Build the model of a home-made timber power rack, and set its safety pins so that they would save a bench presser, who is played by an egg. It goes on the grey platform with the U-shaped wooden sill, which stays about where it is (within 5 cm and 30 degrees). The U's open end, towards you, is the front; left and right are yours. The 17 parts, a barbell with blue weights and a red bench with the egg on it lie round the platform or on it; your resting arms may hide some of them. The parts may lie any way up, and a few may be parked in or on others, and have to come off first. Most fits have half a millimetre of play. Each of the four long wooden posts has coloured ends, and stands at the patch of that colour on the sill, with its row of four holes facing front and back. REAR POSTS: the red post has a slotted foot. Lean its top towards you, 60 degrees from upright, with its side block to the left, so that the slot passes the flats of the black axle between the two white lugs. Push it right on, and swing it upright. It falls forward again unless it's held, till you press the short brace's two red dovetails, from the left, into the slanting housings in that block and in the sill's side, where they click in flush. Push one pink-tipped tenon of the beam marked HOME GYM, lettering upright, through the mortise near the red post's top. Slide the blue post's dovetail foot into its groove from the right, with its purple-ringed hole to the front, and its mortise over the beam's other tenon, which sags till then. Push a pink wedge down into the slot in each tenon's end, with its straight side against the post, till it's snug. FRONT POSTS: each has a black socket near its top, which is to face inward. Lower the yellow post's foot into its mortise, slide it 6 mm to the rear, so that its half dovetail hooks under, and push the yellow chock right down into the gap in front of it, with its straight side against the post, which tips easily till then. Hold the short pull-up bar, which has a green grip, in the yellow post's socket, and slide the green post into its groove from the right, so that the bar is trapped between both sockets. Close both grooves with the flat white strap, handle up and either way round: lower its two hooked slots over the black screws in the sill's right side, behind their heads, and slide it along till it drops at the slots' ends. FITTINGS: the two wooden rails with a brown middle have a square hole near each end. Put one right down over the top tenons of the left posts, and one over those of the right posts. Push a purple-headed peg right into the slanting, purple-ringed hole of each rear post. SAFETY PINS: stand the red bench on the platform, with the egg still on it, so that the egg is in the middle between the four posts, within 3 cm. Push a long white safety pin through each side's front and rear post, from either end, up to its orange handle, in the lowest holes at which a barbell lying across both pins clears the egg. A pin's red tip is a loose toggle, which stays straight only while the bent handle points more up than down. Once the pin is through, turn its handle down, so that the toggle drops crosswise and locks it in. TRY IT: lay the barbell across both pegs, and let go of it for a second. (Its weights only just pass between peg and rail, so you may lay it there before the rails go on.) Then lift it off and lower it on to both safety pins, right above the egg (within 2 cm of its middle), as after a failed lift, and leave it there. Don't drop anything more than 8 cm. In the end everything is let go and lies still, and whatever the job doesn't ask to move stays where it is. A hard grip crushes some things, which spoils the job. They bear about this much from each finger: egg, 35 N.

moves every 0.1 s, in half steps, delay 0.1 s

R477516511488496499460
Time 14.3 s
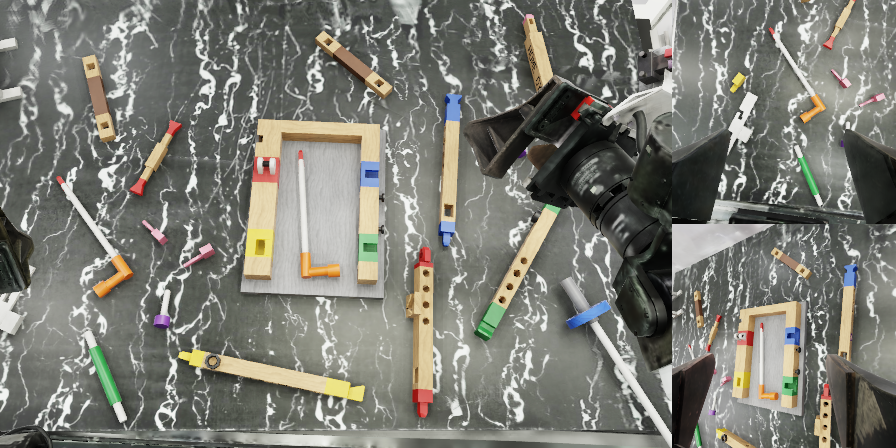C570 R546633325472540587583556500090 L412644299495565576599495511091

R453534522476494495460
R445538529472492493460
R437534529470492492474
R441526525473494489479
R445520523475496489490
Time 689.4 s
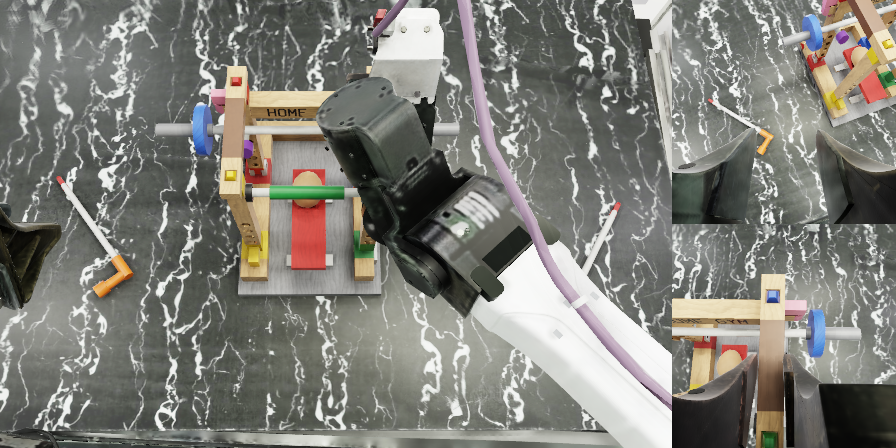C570 R514636331499549587600502500020 L436621298533545583594495466045

R502514494
R500514492
R502514492494498498490
R502514492494498498490
R504514492494498498490
R502514492494498498490
R502514492494498498490
R502514492494498498490
R500512492494498498490
R500512492494498498490
R502512494494498498490
R502512494
R502512494
R502512494
R502512494
R502510494
R502512494
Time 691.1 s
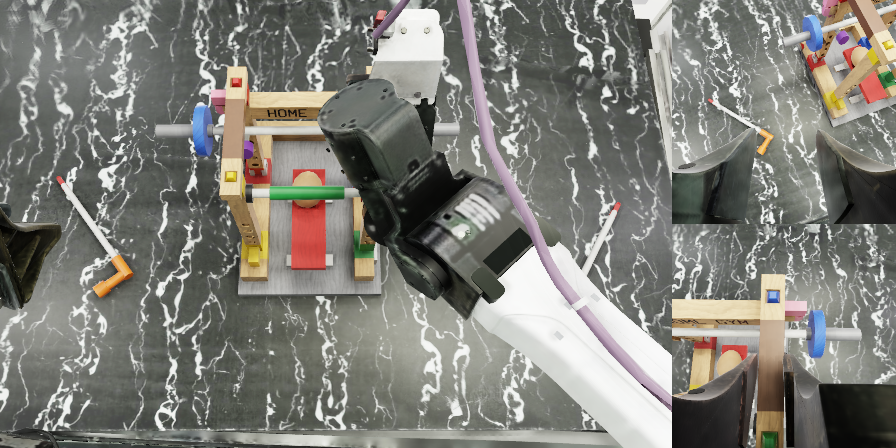C570 R514636330498549587600502501020 L436621298533545583594495466045

R502510496
R502510496
R502510496
R500510498
R500508498
R500508498
R500508498
R500508498
R500508498
R500508498
R500508498
R500508498
R500508498
R500508498
R500504500498500500528
R500500500500500500528
R500494504502500500524
R495456524518506509500
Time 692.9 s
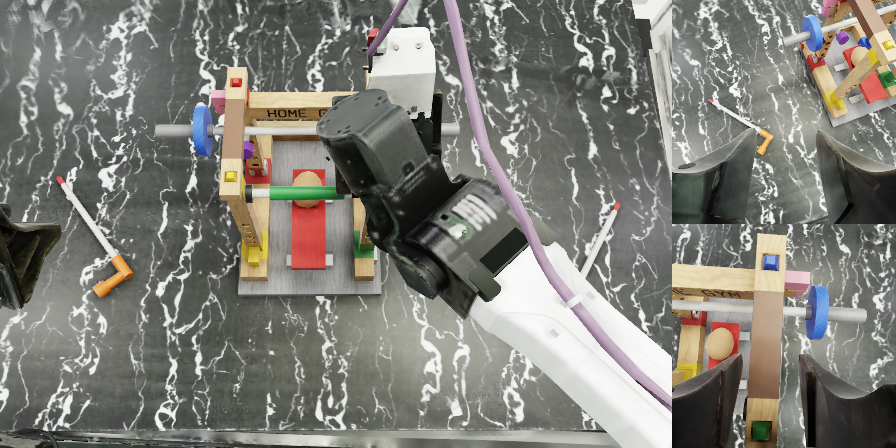C570 R515645326498561580600496505046 L436621298533545583594495466045

R492432534529508515500
R490428539531510514500
R490418531531508516500
R487408523531508516500
R487398515531508516500
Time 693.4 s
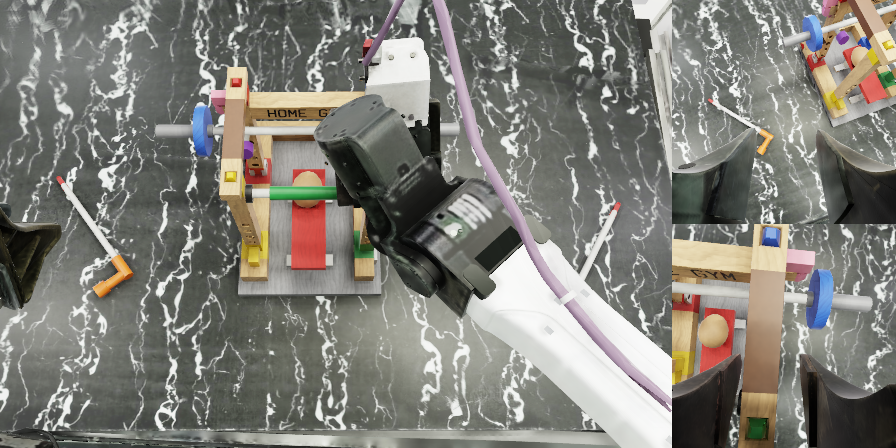C570 R516646325498562578600496506046 L436621298533545583594495466045

R488388509533508516500
R488372509535510518500
R490364508535510518500
R519356511533516526500
R545356512530522535500
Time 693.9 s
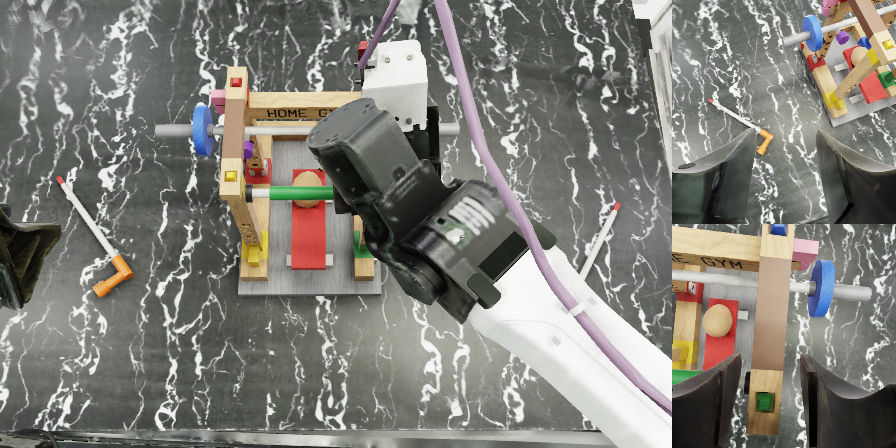C570 R515641321497563577600496507046 L436621298533545583594495466045

R573378508522528537500
R585398508516530539500
R584420506514528533500
R604440505511532521500
R626456502510536509500
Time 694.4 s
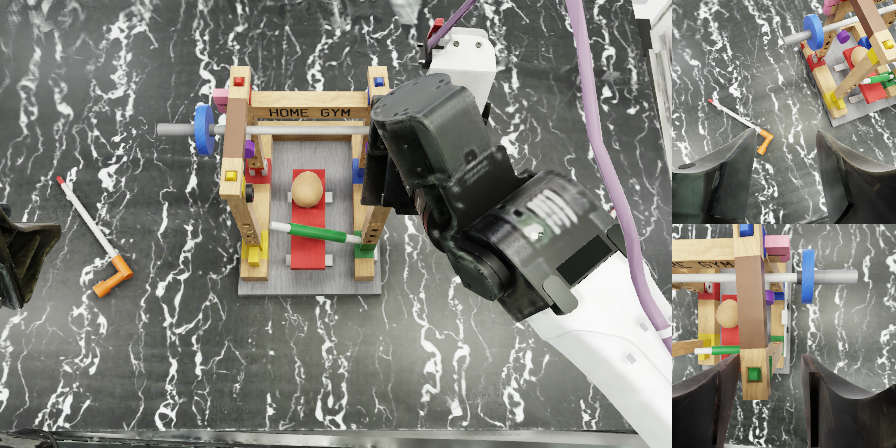C570 R520637318487568572598518500049 L436621298533545583594495466045

R648474498506542498500
R660494498503544486500
R644494501505540476500
R646516499498538468500
R650534494492538462500
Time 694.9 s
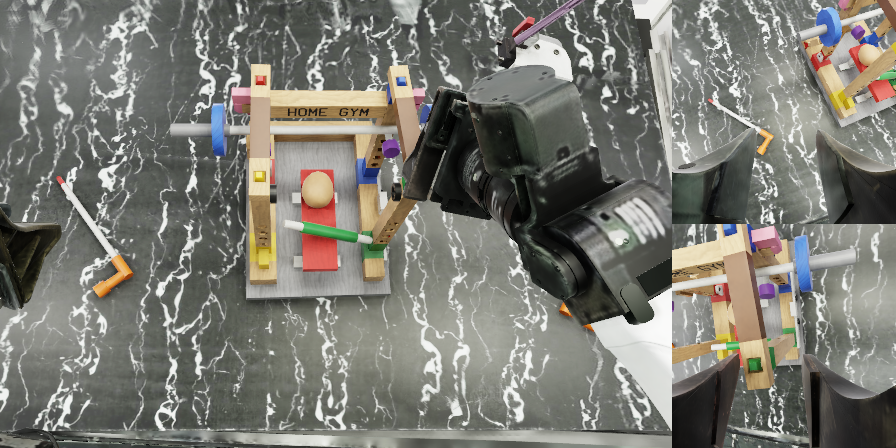C570 R529636317483569570594532492049 L436621298533545583594495466045

R644534495492536462500
R656554488486538457500
R642552489486534453500
R649574484477536451500
R641572485477534447500
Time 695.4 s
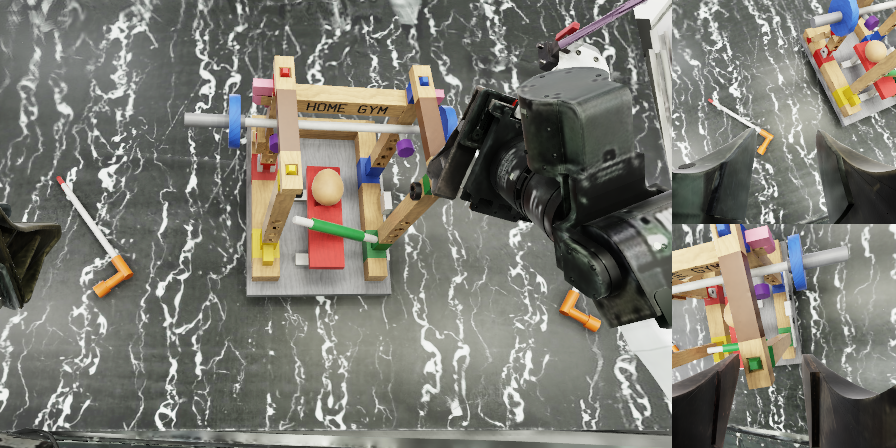C570 R535637317482569570592537487049 L436621298533545583594495466045

R633570483479532447500
R645588479471532443500
R641588479471530443500
R637586479471530443500
R629584479471528441500
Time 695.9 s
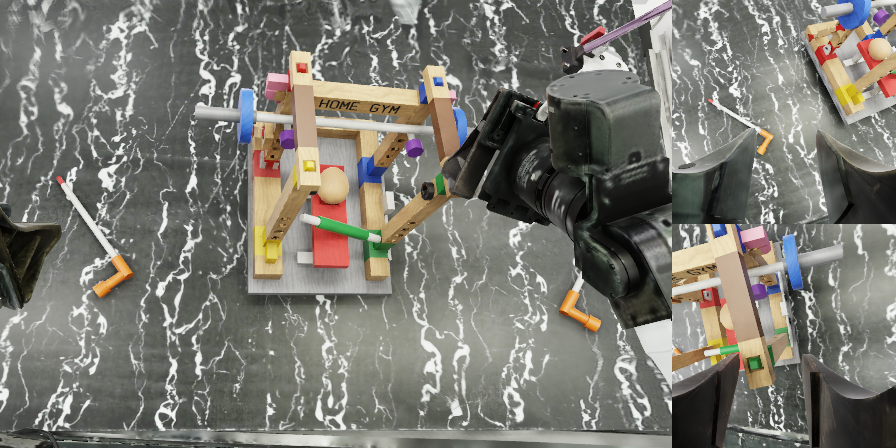C570 R539638317483569570590540483049 L436621298533545583594495466045

R621580478473526441500
R639602473465528440500
R639602473465528440500
R637602473465528440500
R627590472469524440500
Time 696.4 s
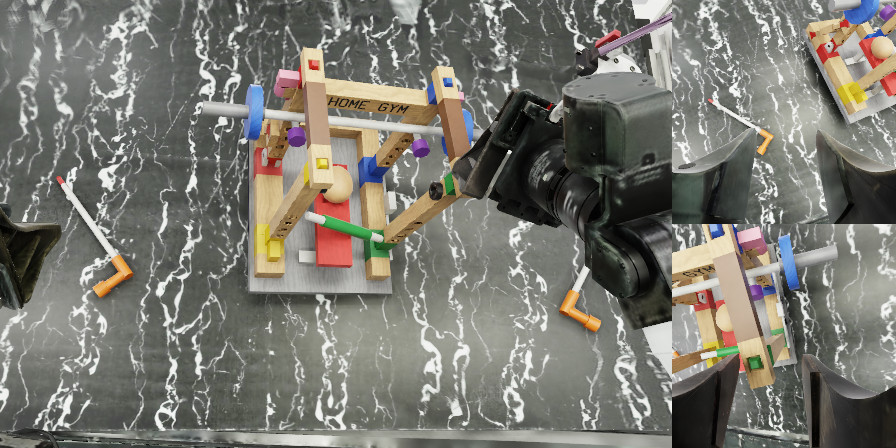C570 R542638317484569570590540481049 L436621298533545583594495466045

R619590472467522440500
R617588472467522440500
R617588472469522440500
R617592472467522440500
R617592472467522440500
R617588472469522440500
R617590472467522440500
R617590472467522440500
R617588472469522440500
R617592472467522440500
R500500500500500500500
R500500500
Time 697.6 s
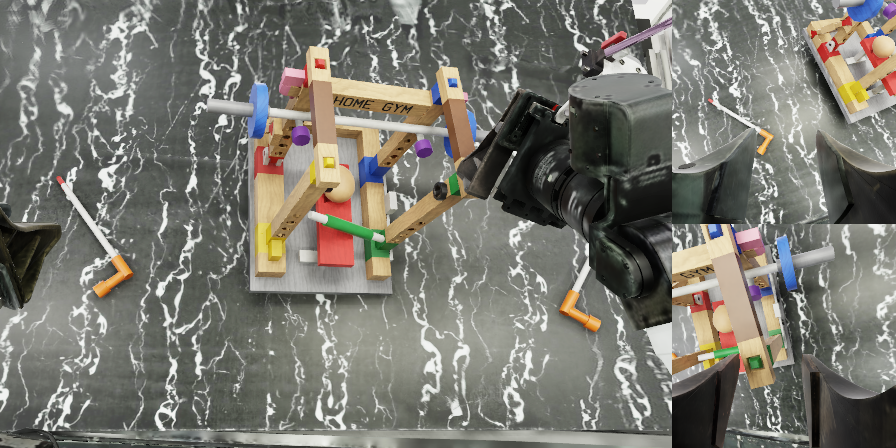C570 R542638317483569570590540482049 L436621298533545583594495466045

R506508500
R538520502497512482500
R561516509496520470500
R577518510498524466500
R579520510498526464500
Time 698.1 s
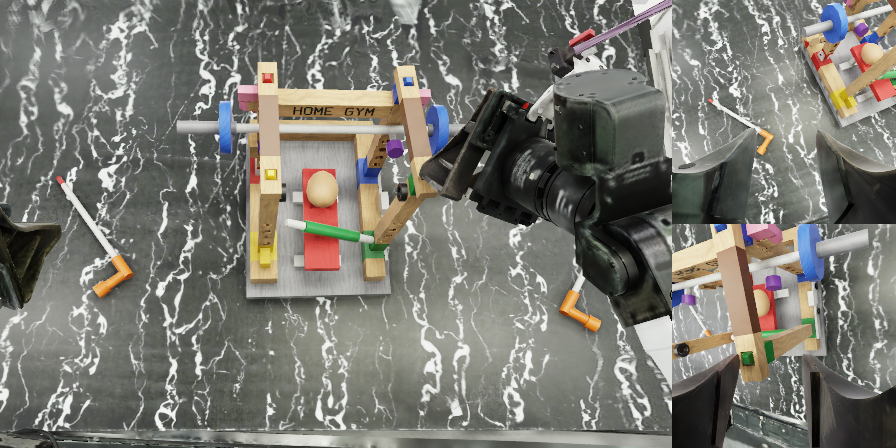C570 R531637316466567566584553490050 L436621298533545583594495466045

R583520512498526464500
R585518512500526462500
R585518512500526462500
R585518512500526462500
R585518512500526462500
R583518512500526462500
R579518512500526462500
R577518512500526462500
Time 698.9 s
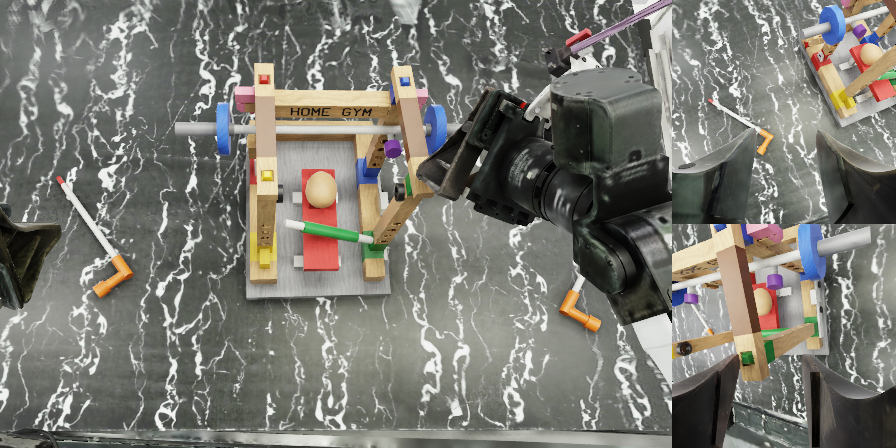C570 R530637316465567566584553490050 L436621298533545583594495466045

R575518512500526462500
R553506519506520470500
R522478533519510481500
R508464542525506489500
R500460546528504491500
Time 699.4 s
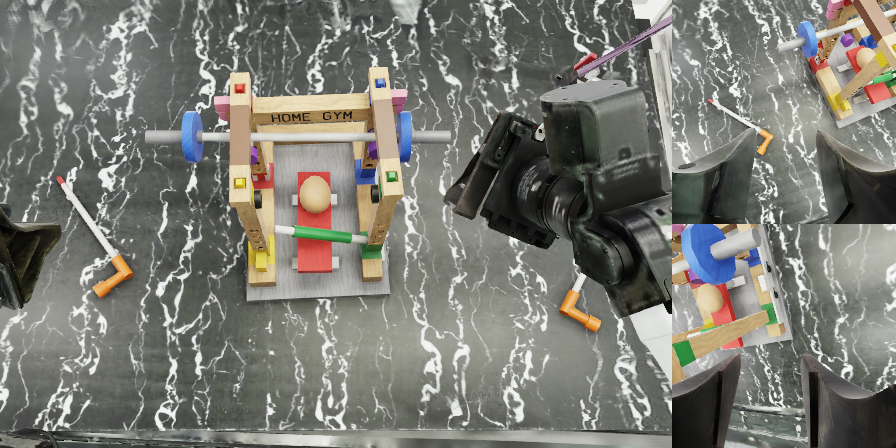C570 R540645311483579558589537476048 L436621298533545583594495466045

R494458548530504492500
R492454548530504494500
R490452549532504496500
R493450550532506496500
R491450551532506498500
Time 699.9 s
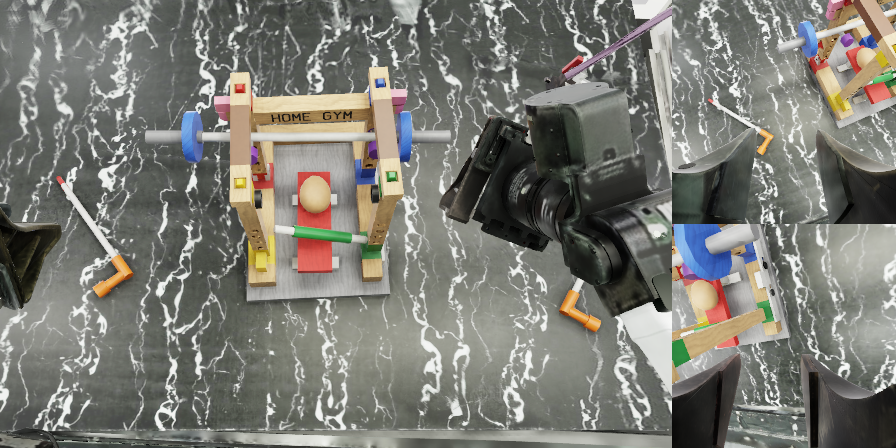C570 R538646311484580557591535477048 L436621298533545583594495466045

R491450553530506498500
R489450553530508500500
R489448553532508500500
R491444553532508500500
R493442552534506500500
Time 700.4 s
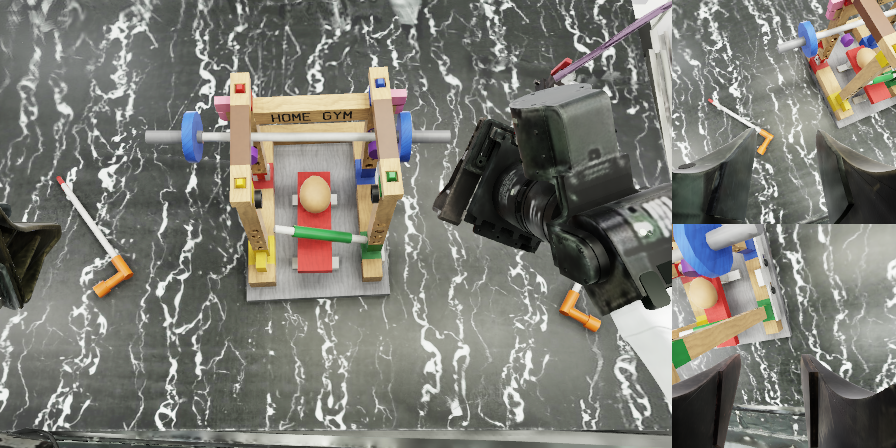C570 R537647311484581557591534476048 L436621298533545583594495466045

R497442554534506500500
R497442554534506500500
R497442554534506500500
R497442554534506500500
R495442552532506500500
R493444550530504502500
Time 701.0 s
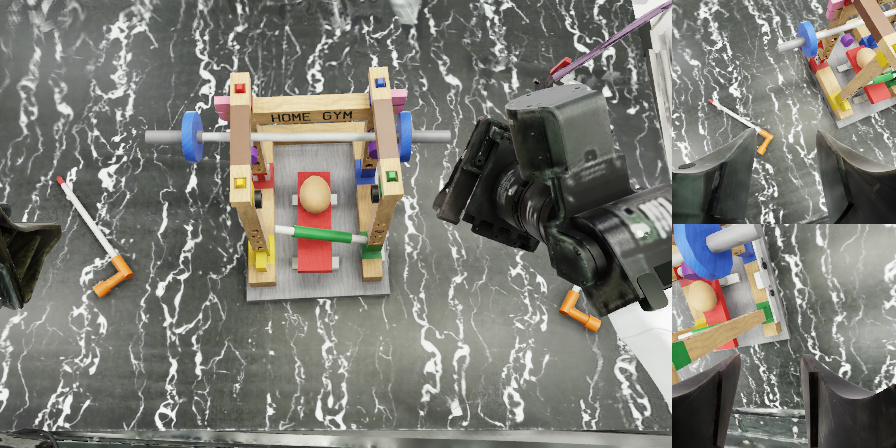C570 R537646312487579559591533476048 L436621298533545583594495466045

R492452542526504505500
R494470530518502505500
R495484518510500503500
R495490510506500504500
R496496504
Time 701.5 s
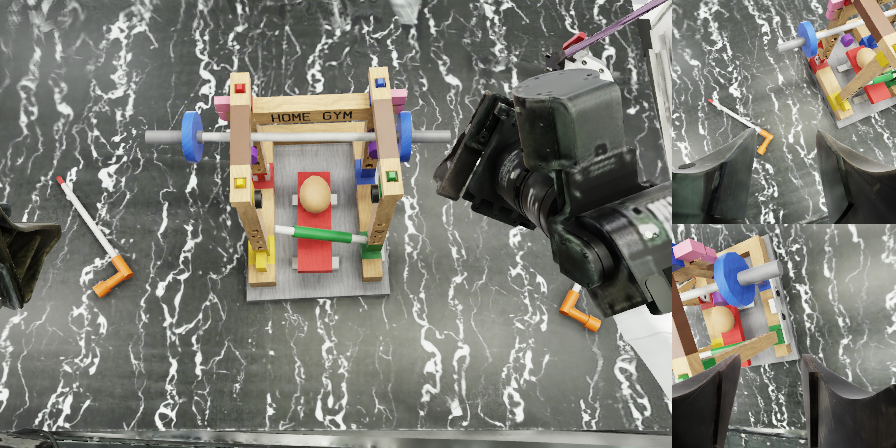C570 R536640317487572568590537478048 L436621298533545583594495466045

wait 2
R500502496
R500504496
R500502496
R500502496
R500504496
R500502496
R500502496
R500504496
R500504496 L517466481494510508487
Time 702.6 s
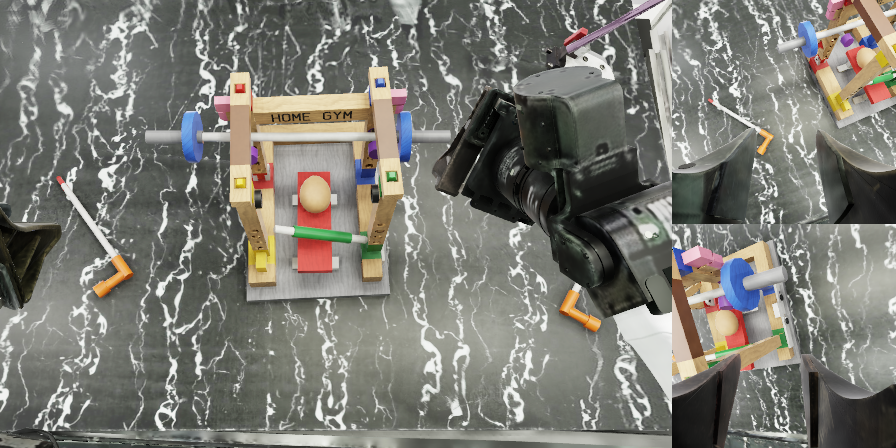C570 R536640318487571569590537479048 L436621298533545583594495466045

R500502496 L532432462489520519487
R500502496 L542410450488528531490
R500504496 L533420446488528539500
R500502496 L517458447484524547500
R500504496 L505480450485522553500
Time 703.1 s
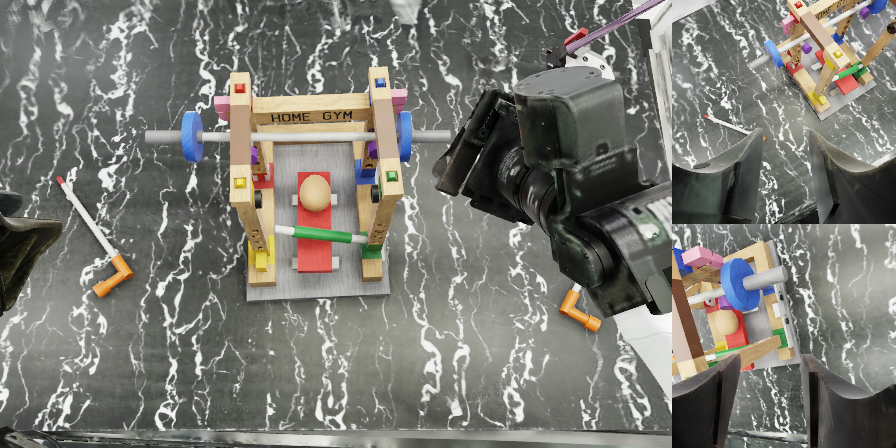C570 R536640318487571569590537479048 L448603291545550574584503447033

R500502496 L504494464491522555500
L505502474495522556500
L511514487499520558500
L518514497503520558500
L531520510509520556500
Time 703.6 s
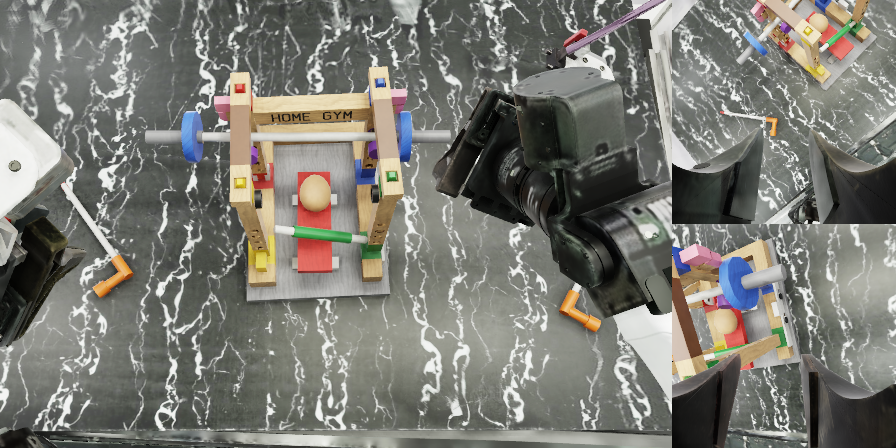C570 R536640318487572568590537478048 L456601286542564564568523431033

L539522518513520553500
L543532522515520553500
L541532520517520553500
L541536520517518551500
L545542524517518549500
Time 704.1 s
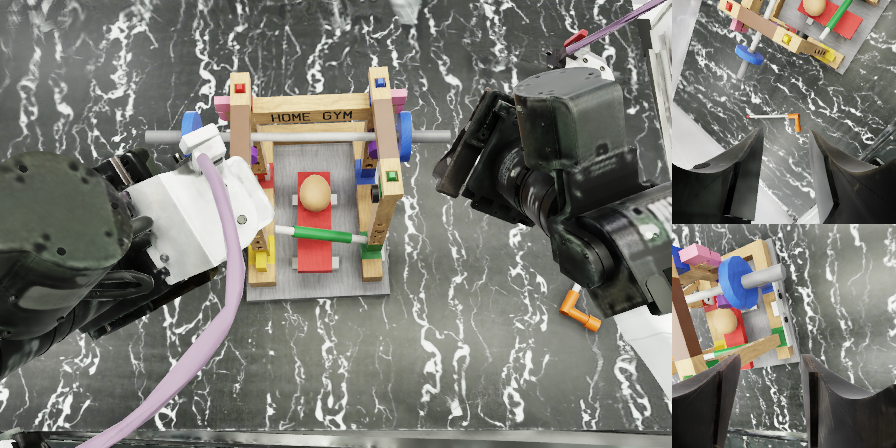C570 R536640318487572568590537478048 L470609289531573560545544423033

L529530521514512539500
L529536523514512537500
L533542522516512535500
L535544520516512533500
L543556522516512535500
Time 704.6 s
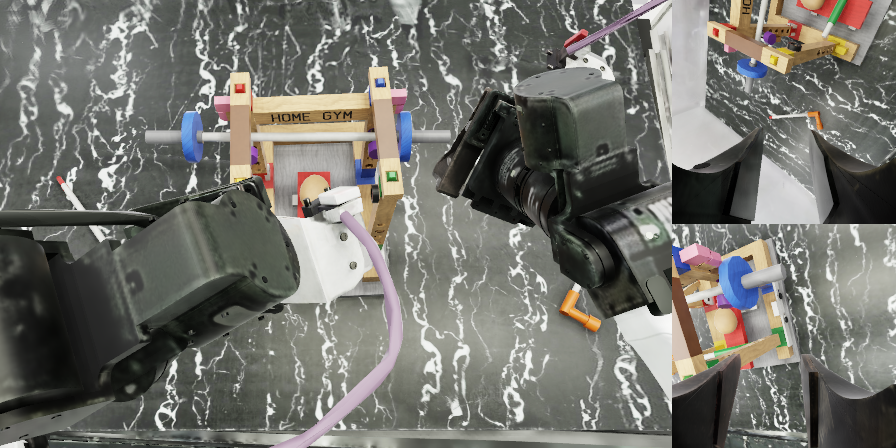C570 R536640318487572568590537478048 L478617291521576561526556421033

L545560526516512535500
L543558526516512535500
L539564526516512535500
L537568526516512535500
L533572524516512535500
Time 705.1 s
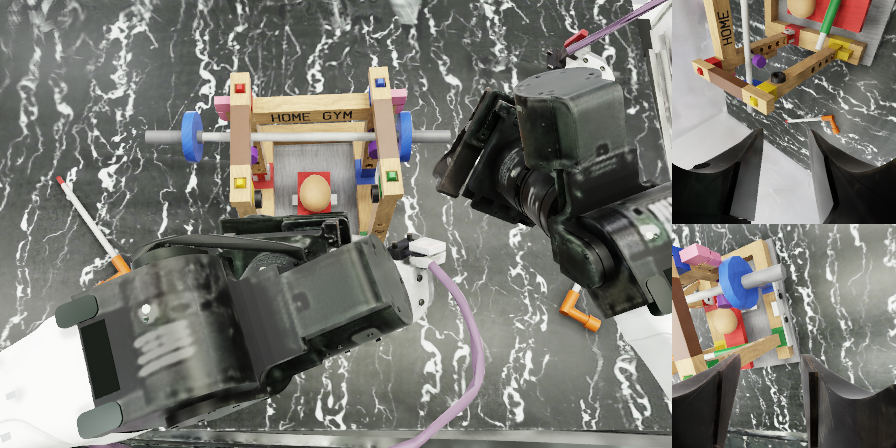C570 R536640318487572568590537478048 L488631294512577563507562422033

L529576527514512535500
L525578527514512535500
L519582527514512535500
L511554521513510525500
L507556524511510523500
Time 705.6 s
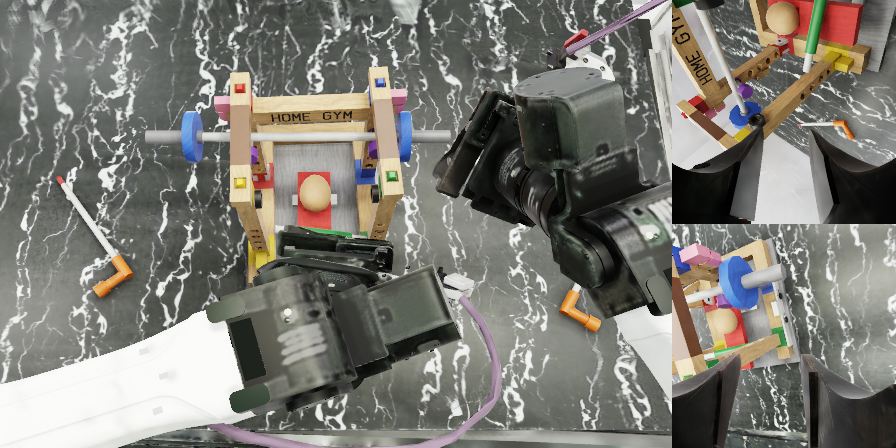C570 R536640318487572568590537478048 L493647297502577564489564424033

L503558528511508523500
L500568530511508527500
L495560528509506526500
L492552530509504522500
L490536531509502516500
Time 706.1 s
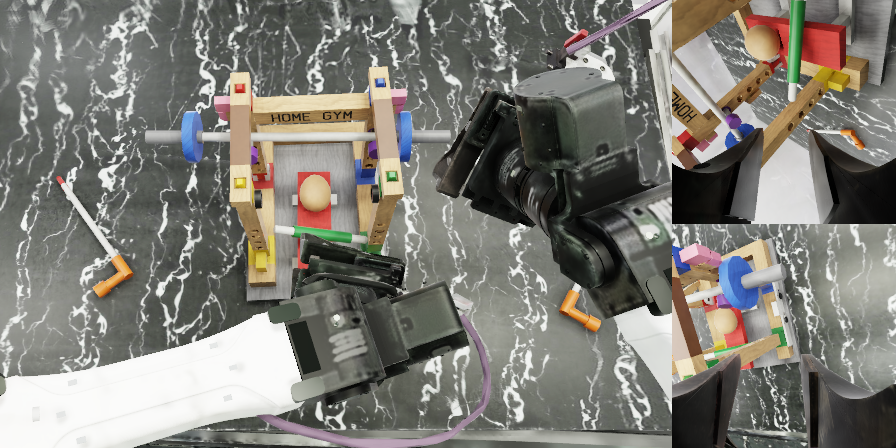C570 R536640318487572568590537478048 L496660300498576565477563426033

L486530533511500513500
L484532533509500516500
L481528529509500516500
L483522525507500514500
L481518521507500514500
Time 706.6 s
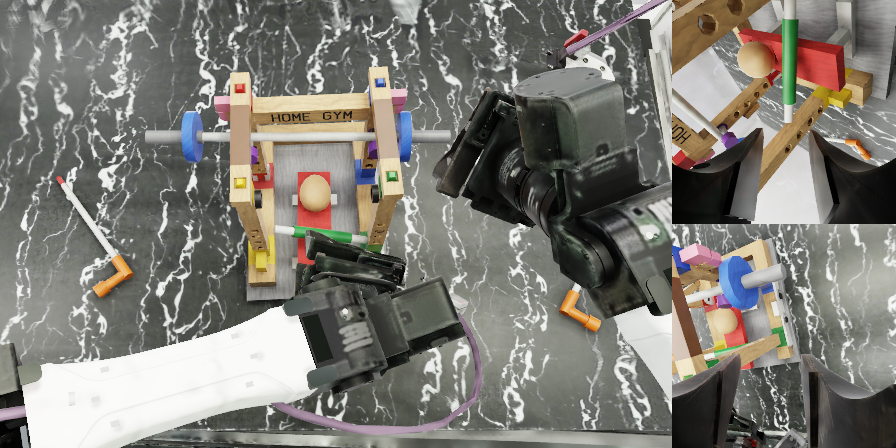C570 R536640318487572568590537478048 L496666303497575567475564427033

L481516521507498514500
L479518519507498514500
L479520519507498514500
L477514517505498514500
L479508515505498514500
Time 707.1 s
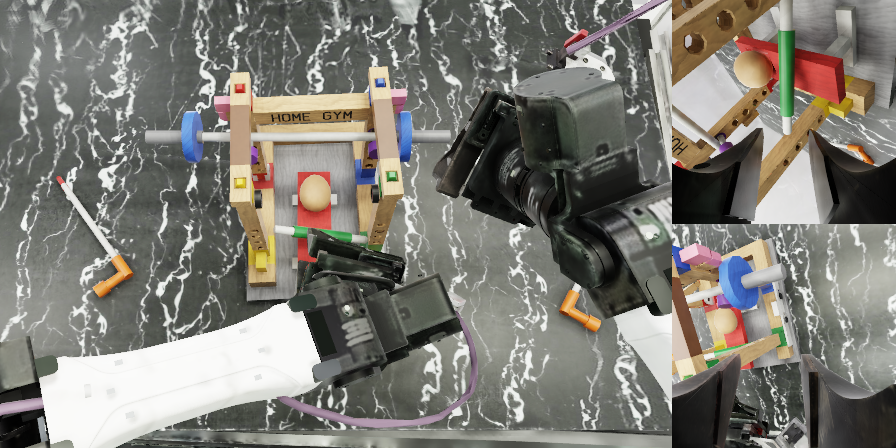C570 R536640318487572568590537478048 L496668305497574567473564428033

L479502513505498512500
L479500511505498512500
L481500511506496510500
L478500509505496510500
L480500509505496510500
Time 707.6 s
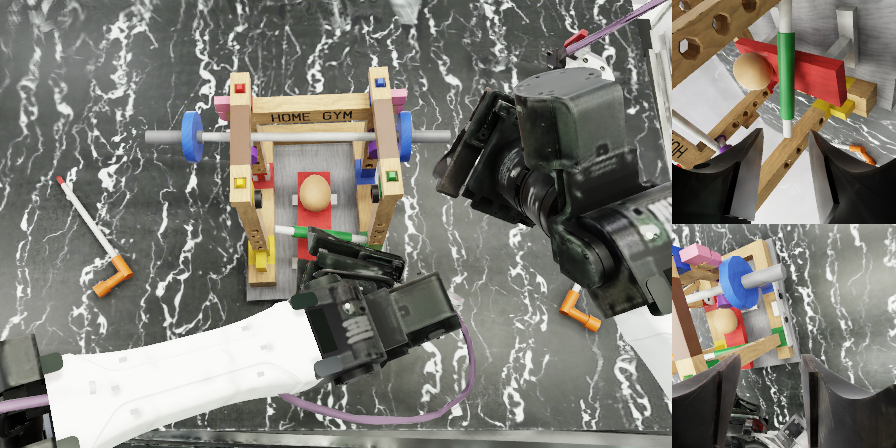C570 R536640318487572568590537478048 L496668306496573568473564429033

L482502505503498510500
L488502501502500508500
L490502499500500506500
L494502496
hold
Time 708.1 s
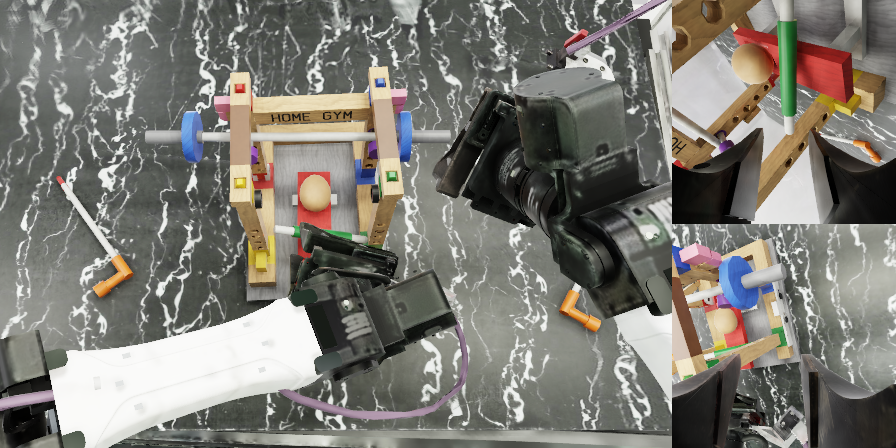C570 R536640318487572568590537478048 L494669307492572569471565429033

hold
hold
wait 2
L500506508
L499514516
L499522522
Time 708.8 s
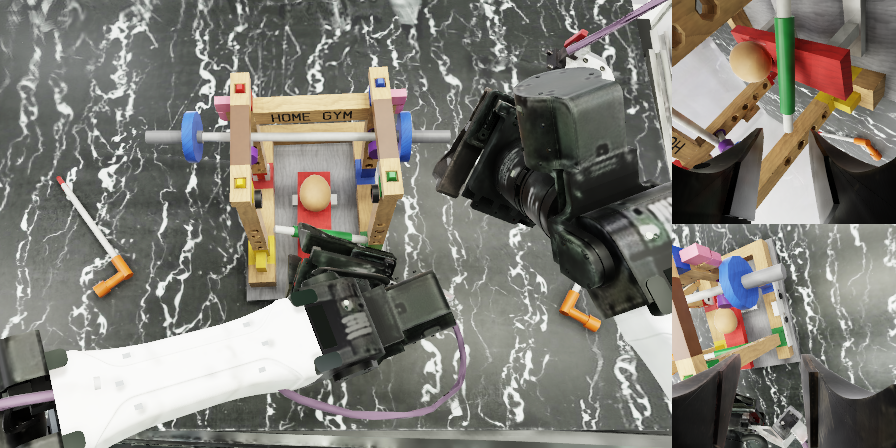C570 R536640318487572568590537478048 L493669307491572569470564429033

L501526526
L507520522
L511518517
L515514515502500494500
L513514515
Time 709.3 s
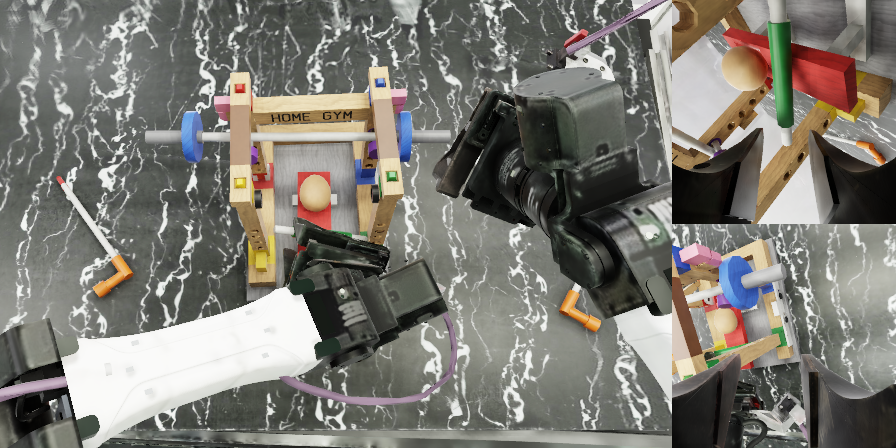C570 R536640318487572568590537478048 L492672310490572569469564429033

L511516517
L511514517500500494500
L511512517500500494500
L511510513500502494500
L510508507500502494500
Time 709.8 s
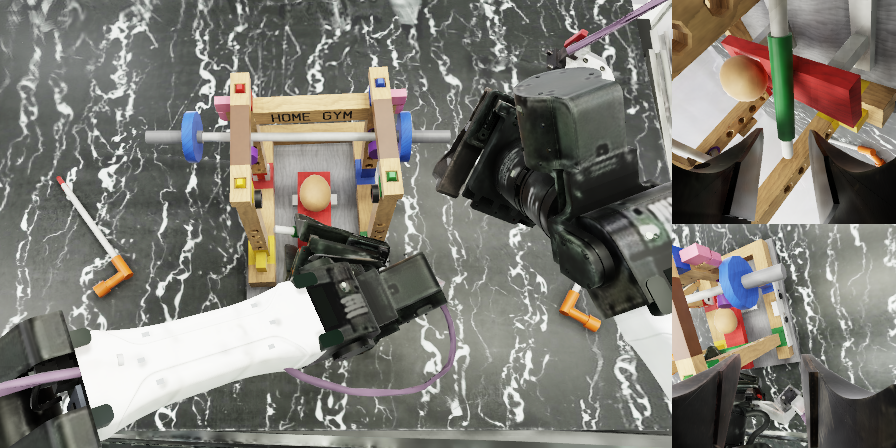C570 R536640318487572568590537478048 L492675312489572569469563429033

L510504505500502492500
L510504503500500492500
L510502503500500492500
L510502503500500492500
L510502503500500494500
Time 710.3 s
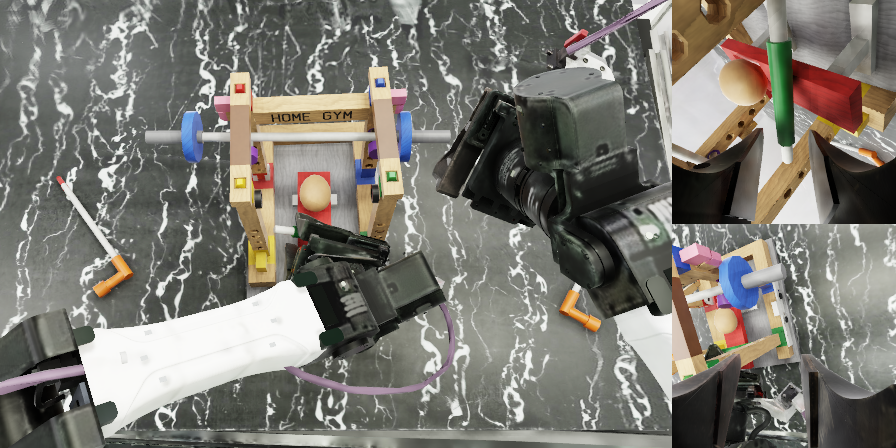C570 R536640318487572568590537478048 L492675312490572569470564429033

L508502502
L504502500
hold
hold
L500500500500500500472
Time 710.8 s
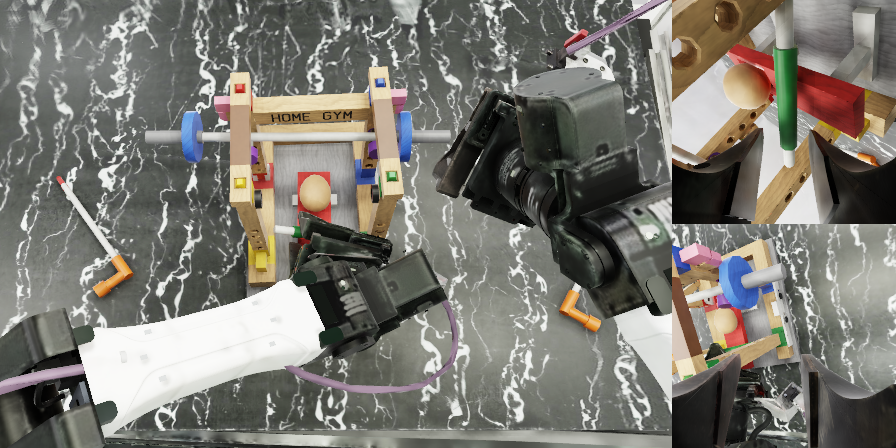C570 R536640318487572568590537478048 L493675313491572569471564429033

L500500500500500500472
L500500500500500500481
L500500500500500500493
L500500500500500500493
L500500500500500500493
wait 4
L496488500
L494476498
L495472490
L495468482
L497466472
L494464464
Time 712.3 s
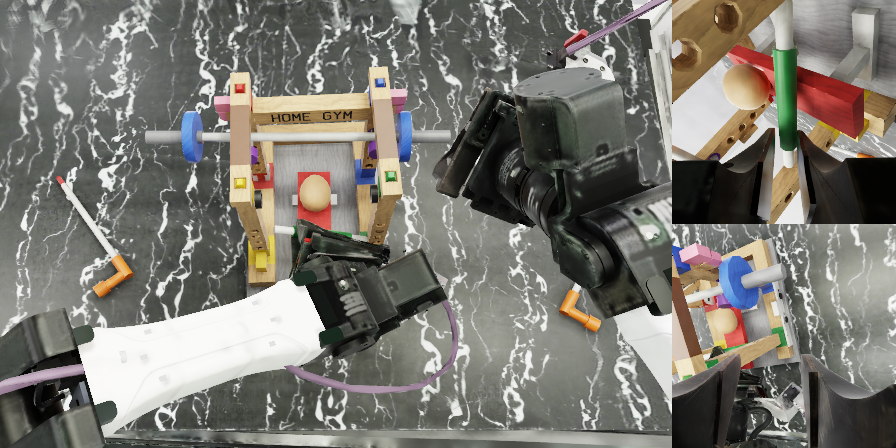C570 R536640318487572568590537478048 L493675312491572569471564429013

L498460456
L498460452
L500458452
L500456454504498494490
L502448454505500490490
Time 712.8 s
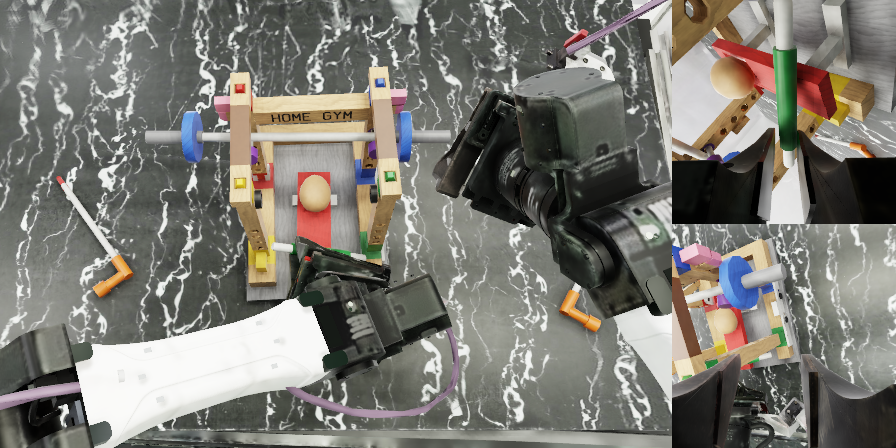C570 R536640318487572568590537478048 L493674305490573567468562428013

L504442452507500486490
L506428470513506473490
L505422486516512463490
L504416500520516455490
L512408509524520451490
